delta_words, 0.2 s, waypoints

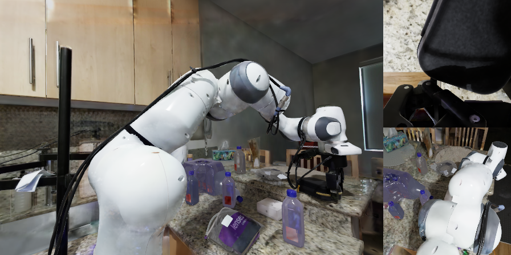R 565 266 609, 6 100 1, 80 -6 60, 79. Camera 404, 0 -3 100, 100 3 0

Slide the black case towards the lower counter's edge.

R left 16 up 2 tipaway 1 cw 5 open 1
